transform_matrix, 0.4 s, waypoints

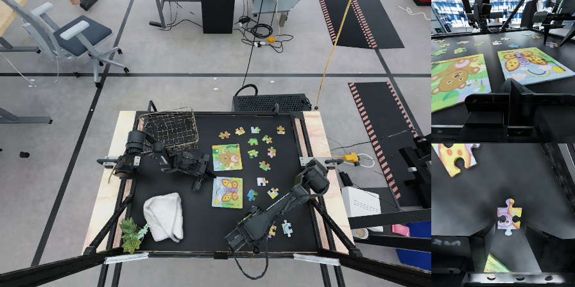R -252 -113 14, 0 0 -100, -73 69 0, 52. L -24 27 14, -24 -90 -36, -96 26 -1, 0. Camera -247 14 910, 42 0 -91, 0 -100 0
right matrix: -0.686 -0.727 0.000 -0.252 -0.727 0.686 0.002 -0.113 -0.001 0.001 -1.000 0.014; gripper: 0.052
left matrix: -0.103 -0.964 -0.244 -0.024 -0.346 0.264 -0.900 0.027 0.932 -0.009 -0.361 0.014; gripper: 0.000

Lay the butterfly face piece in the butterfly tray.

right matrix: -0.686 -0.727 -0.003 -0.252 -0.727 0.686 0.005 -0.113 -0.002 0.005 -1.000 0.012; gripper: 0.035
left matrix: -0.105 -0.964 -0.243 -0.025 -0.358 0.264 -0.896 0.027 0.928 -0.007 -0.373 0.011
